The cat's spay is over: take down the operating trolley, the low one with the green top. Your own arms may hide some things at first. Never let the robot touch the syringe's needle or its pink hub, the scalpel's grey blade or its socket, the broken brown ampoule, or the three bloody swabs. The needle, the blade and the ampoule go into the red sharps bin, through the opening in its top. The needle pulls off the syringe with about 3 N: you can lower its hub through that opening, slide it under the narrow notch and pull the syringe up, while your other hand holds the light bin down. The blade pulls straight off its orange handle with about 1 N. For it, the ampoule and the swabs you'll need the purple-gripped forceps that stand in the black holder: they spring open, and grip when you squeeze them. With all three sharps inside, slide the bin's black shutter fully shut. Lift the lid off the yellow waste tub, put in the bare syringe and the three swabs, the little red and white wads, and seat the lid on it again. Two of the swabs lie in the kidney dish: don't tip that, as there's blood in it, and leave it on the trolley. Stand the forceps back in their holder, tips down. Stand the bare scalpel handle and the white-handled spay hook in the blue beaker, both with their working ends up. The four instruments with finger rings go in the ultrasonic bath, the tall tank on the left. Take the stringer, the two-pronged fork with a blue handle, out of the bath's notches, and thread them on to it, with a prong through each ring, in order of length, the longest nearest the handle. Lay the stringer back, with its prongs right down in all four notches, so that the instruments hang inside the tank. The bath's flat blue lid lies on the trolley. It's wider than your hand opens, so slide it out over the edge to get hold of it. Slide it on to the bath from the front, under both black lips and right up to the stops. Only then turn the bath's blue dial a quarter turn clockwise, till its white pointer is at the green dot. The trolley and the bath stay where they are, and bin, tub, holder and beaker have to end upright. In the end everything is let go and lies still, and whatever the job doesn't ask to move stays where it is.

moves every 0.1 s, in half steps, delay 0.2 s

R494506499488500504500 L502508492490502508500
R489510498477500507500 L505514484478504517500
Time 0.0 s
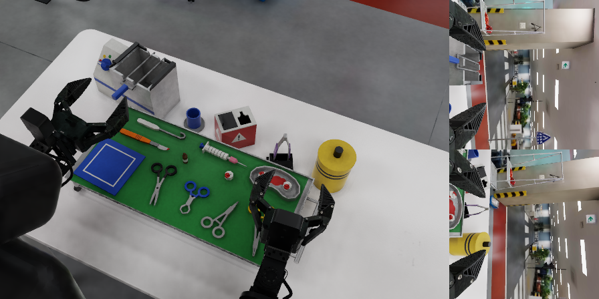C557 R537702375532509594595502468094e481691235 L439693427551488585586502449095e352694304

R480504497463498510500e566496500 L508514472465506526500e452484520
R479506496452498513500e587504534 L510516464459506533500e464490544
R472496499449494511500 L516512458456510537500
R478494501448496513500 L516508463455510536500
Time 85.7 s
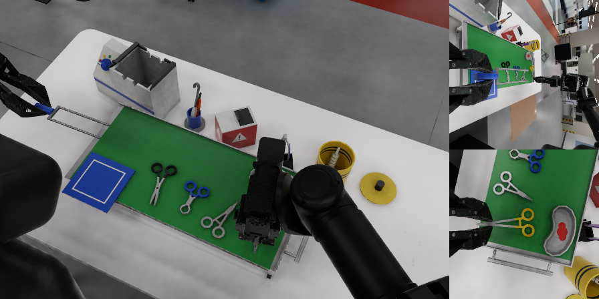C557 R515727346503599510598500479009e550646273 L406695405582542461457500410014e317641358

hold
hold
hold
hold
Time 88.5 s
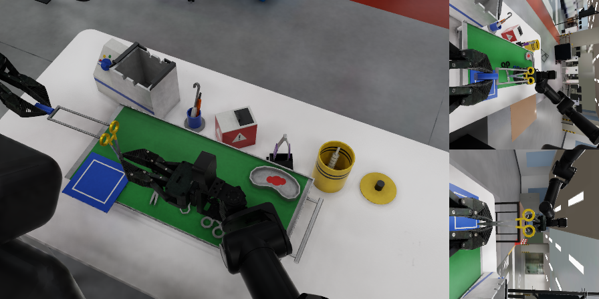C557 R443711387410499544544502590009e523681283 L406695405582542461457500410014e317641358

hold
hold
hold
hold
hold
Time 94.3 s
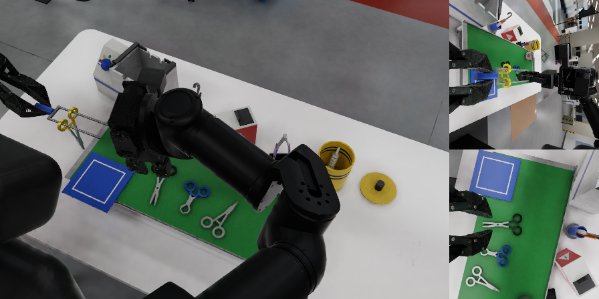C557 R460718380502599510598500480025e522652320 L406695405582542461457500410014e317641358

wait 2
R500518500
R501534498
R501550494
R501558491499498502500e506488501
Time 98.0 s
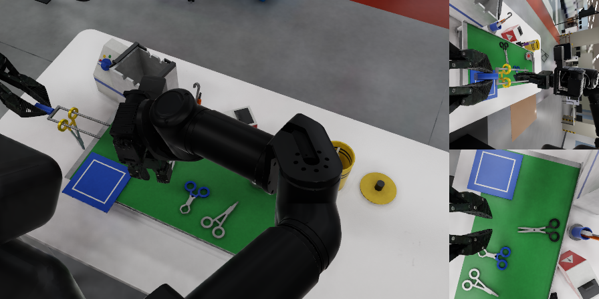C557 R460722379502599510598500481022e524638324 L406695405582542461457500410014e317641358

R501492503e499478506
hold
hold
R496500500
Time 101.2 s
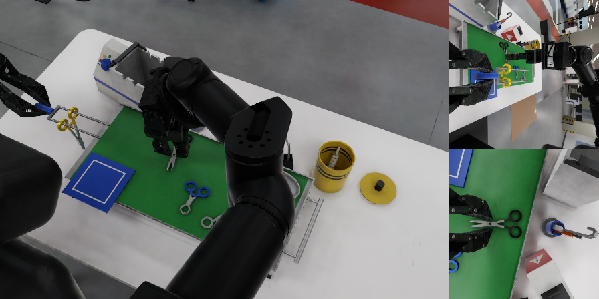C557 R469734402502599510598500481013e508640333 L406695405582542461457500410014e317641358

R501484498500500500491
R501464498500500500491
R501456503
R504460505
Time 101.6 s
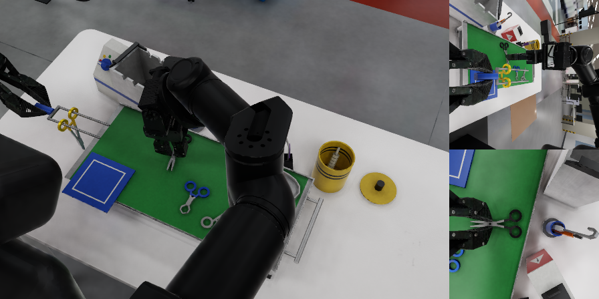C557 R468732401502600510598500481009e508639333 L406695405582542461457500410014e317641358

R503478502
R503492502e502508497
Re501510498
hold
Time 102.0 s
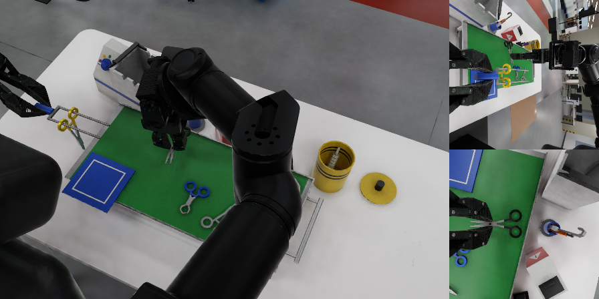C557 R468726402502599510598500481009e510637333 L406695405582542461457500410014e317641358

R504500500
R504500500
hold
hold
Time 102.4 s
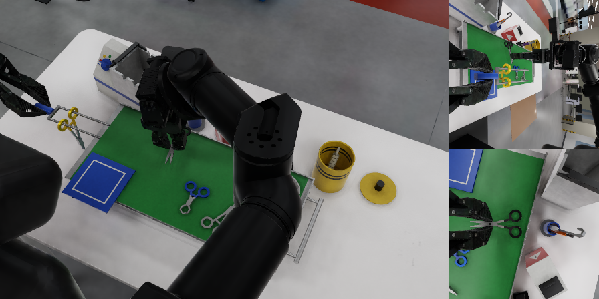C557 R468726402502599510598500481010e511638332 L406695405582542461457500410014e317641358

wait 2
R495492497509490501491
R488484493520480503491
R479472485531466507491
R477464481538456507491
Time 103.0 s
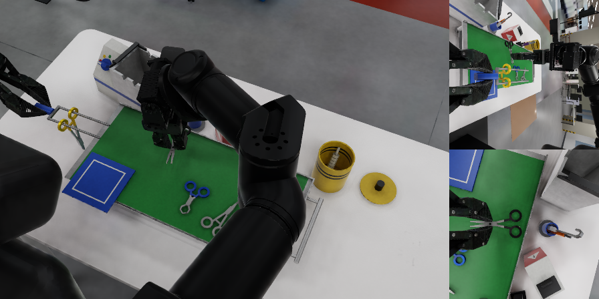C557 R468726402501599515599501485010e514638330 L406695405582542461457500410014e317641358

R475462475541454509491
R471462475541454509491
R472466473542456512491
R469468474542456516491e562526418
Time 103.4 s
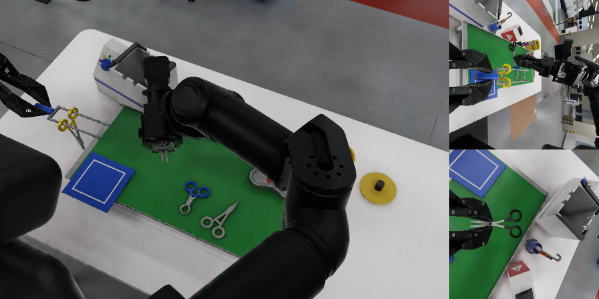C557 R464719399488591540598505517010e528638320 L406695405582542461457500410014e317641358

R473474472540458520491e556532412
R472476473538462523490
R473480474536464525491
R472488473534466528491
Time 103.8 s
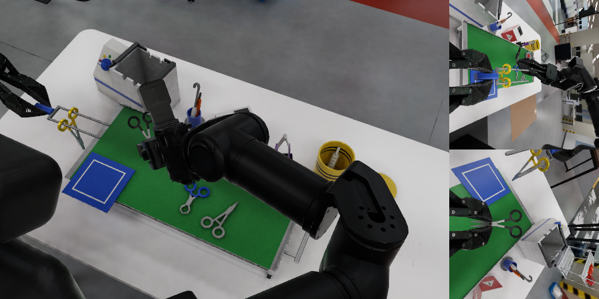C557 R457712396462572559587506549010e540642304 L406695405582542461457500410014e317641358

R473494472534468533491
R473498474533468534491
R477504476532468536491
R469500478533466539490
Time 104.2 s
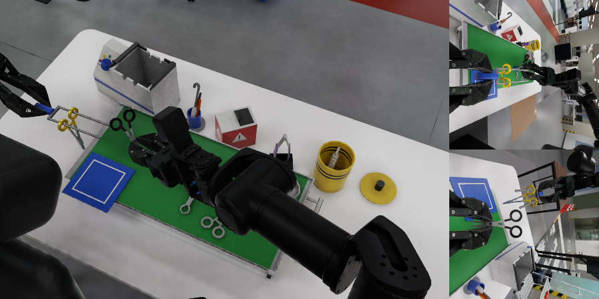C557 R450706393433542561569505572010e544649291 L406695405582542461457500410014e317641358

R465500481528470534490
R474504489524476529490e441578516
R478498494520482521491e449560514
R484500500511490516490
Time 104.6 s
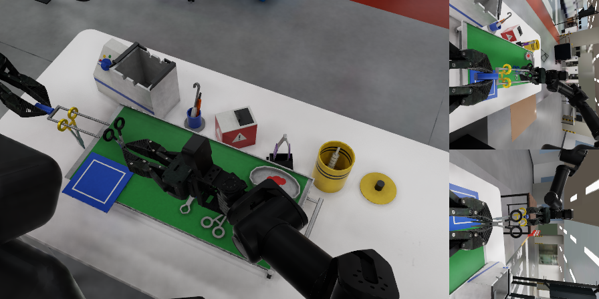C557 R445704388413510549549502587010e539661289 L406695405582542461457500410014e317641358

R490496501505494508490
R494498501
R497496501
R497498501
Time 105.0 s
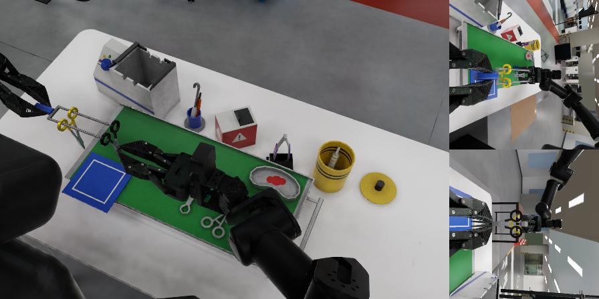C557 R443704388410499543543500590010e532669291 L406695405582542461457500410014e317641358

R497498501
R497496501
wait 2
R488498504
R480498509502500501490
R477502511
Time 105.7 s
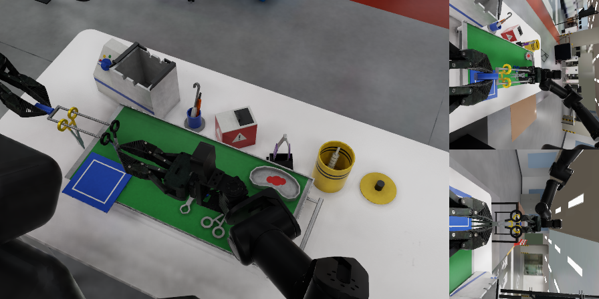C557 R442704388410499543543500590010e532669292 L406695405582542461457500410014e317641358

R478504512
R473506514
R467508515
R458508519
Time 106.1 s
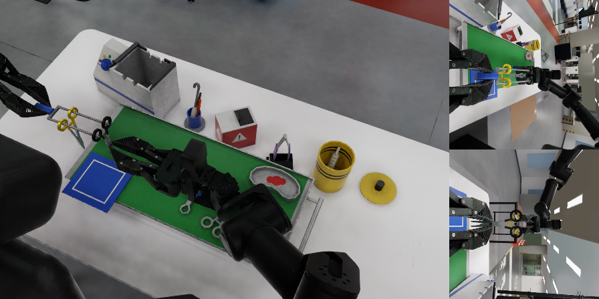C557 R438704390410498543543499590010e529670294 L406695405582542461457500410014e317641358

R450508524
R449508522
R451510522
R465512516
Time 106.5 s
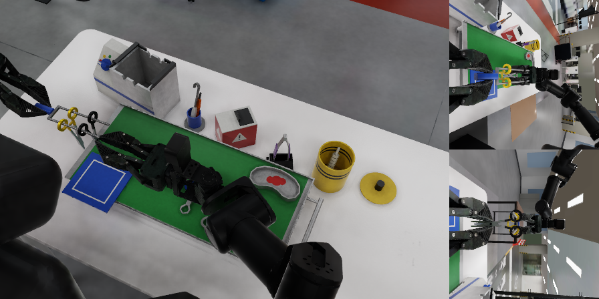C557 R429705394410498543543499590010e524672299 L406695405582542461457500410014e317641358

R475514510
R488514504499500497517e485512498
R494510501501500498517e491510495
R502502501499502502514
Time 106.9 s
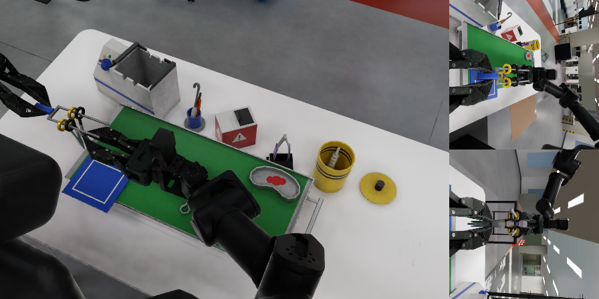C557 R423706397409498542542499591010e519674302 L406695405582542461457500410014e317641358

R500504500500502500506
R501504498
R501504498
R501504498
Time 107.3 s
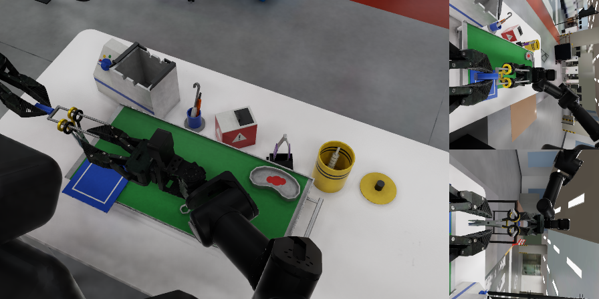C557 R422706397410498543543498590025e518675302 L406695405582542461457500410014e317641358

R501504498
hold
hold
hold
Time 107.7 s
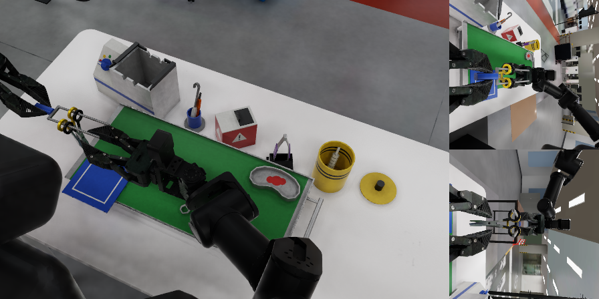C557 R423707397410498543543499590025e519675301 L406695405582542461457500410014e317641358

hold
R522500490
R543500479
R576502467
R594500457
R597504461500494488500
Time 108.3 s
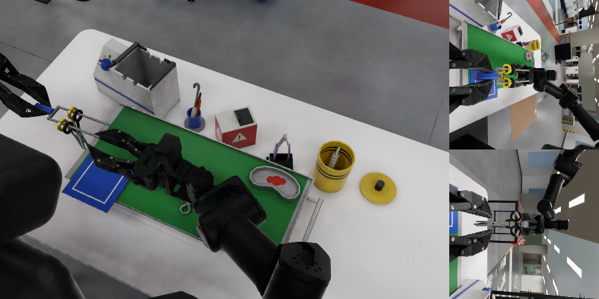C557 R428707394410498543543498590025e522674298 L406695405582542461457500410014e317641358

R587504464504488479500
R577502477508480465500e549454485
R569508479508476456500e543448496
R570498489513474452500
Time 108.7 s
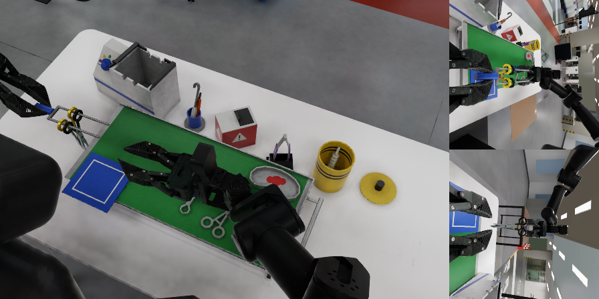C557 R445709385407508536536493593025e533667292 L406695405582542461457500410014e317641358

R570502485514470447500
R570504485512470446500
R569504484512470446500
R569504484512468446500
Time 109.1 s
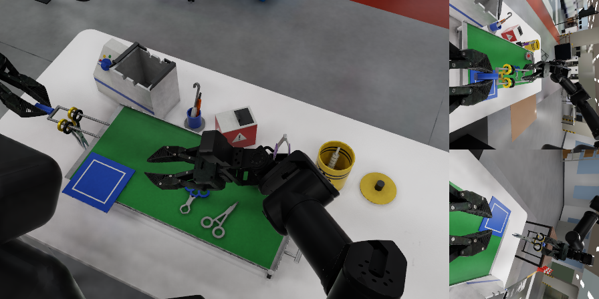C557 R459712380410539518510478597025e540656293 L406695405582542461457500410014e317641358

R567504482512468446500
R567502482512468446500
R565504481512468446500
R567504482512470446500e507468507
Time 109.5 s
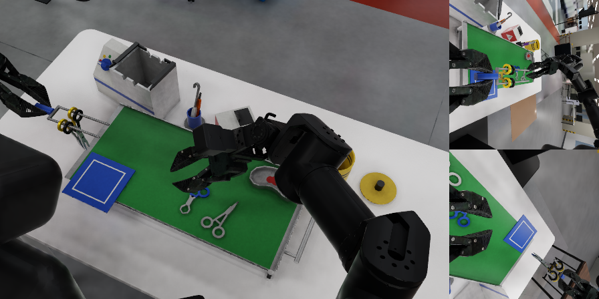C557 R473715375429571504478473594025e544645295 L406695405582542461457500410014e317641358

R565504481511468448500e505474503
R563502482510468450500
R563502482511468448500
R554504481510472452500
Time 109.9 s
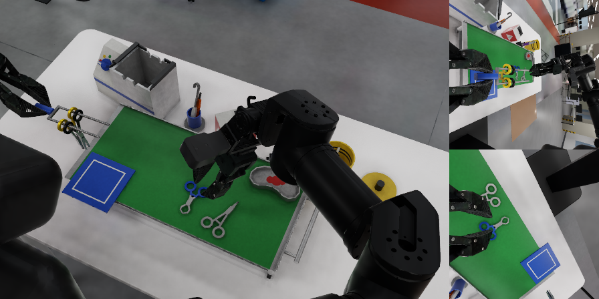C557 R487717371462592497448481583025e546638297 L406695405582542461457500410014e317641358

R548502483509476459500
R534502486506482471500
R521500492503488480500
R511500497501494491500
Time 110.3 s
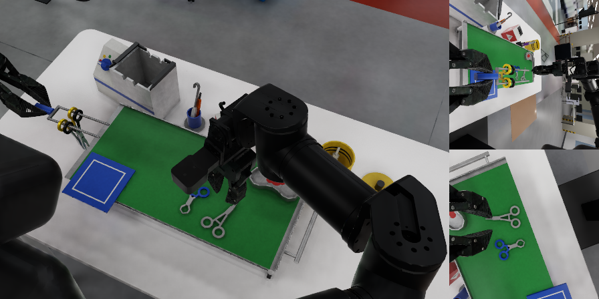C557 R498719367494600499429496570025e546634297 L406695405582542461457500410014e317641358

hold
hold
hold
hold
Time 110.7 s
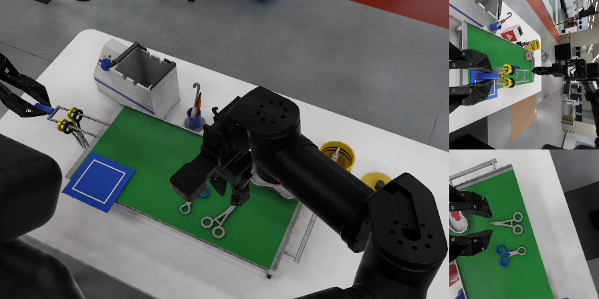C557 R500719366500600500426500568025e546633297 L406695405582542461457500410014e317641358

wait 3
R502516501
R503532499
R503550495
R503558495
R501550494498502499500
R500542493
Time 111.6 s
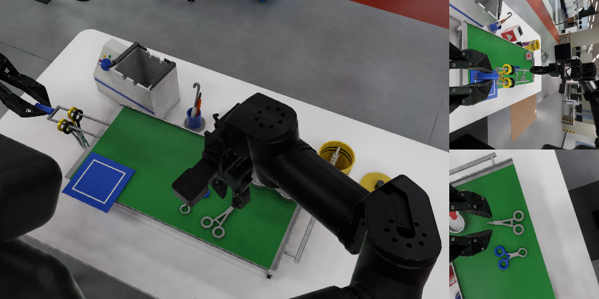C557 R501725367500600501426499567025e546635298 L406695405582542461457500410014e317641358

R498532496
R499528497
R499516497498500499474
R499508497498500499474
